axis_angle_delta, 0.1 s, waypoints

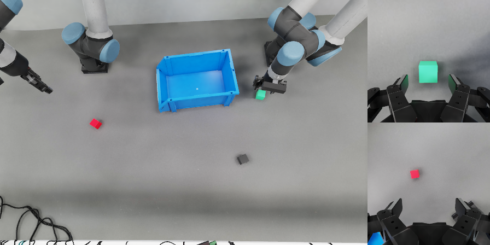R 331 -521 341, 2 1 -100, -67 -74 -2, 85. L 249 388 77, -1 0 -100, -27 -96 0, 65. Camera 698 39 961, -31 -5 -95, 1 100 -6

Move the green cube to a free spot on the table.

right position: 0.0 0.0 0.0
left position: 0.0 0.0 -2.8; rotation: 0.20 0.23 -0.95 0.6; gripper: 6.5
